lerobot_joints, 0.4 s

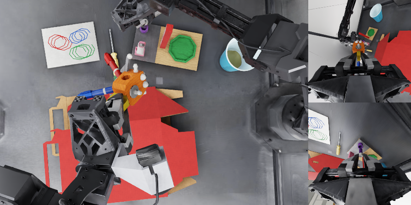R joints -33 38 -30 3 91 25, 260 -43 92, -16 -10 -98, 54 -84 0, 13. L joints -17 11 -23 50 95 -18, 30 13 353, 71 -26 -65, -70 -27 -66, 12. Camera 1 -9 867, 6 -7 -100, -2 -100 7
{"right_j1.pos": -33.1, "right_j2.pos": 38.0, "right_j3.pos": -29.7, "right_j4.pos": 3.1, "right_j5.pos": 90.9, "right_j6.pos": 24.7, "right_grip.pos": 23, "left_j1.pos": -17.4, "left_j2.pos": 11.2, "left_j3.pos": -23.2, "left_j4.pos": 49.9, "left_j5.pos": 94.9, "left_j6.pos": -18.5, "left_grip.pos": 21}

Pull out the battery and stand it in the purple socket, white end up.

{"right_j1.pos": -33.3, "right_j2.pos": 37.6, "right_j3.pos": -29.2, "right_j4.pos": 2.8, "right_j5.pos": 90.6, "right_j6.pos": 24.4, "right_grip.pos": 0, "left_j1.pos": -17.4, "left_j2.pos": 11.2, "left_j3.pos": -23.2, "left_j4.pos": 49.9, "left_j5.pos": 94.7, "left_j6.pos": -18.3, "left_grip.pos": 0}
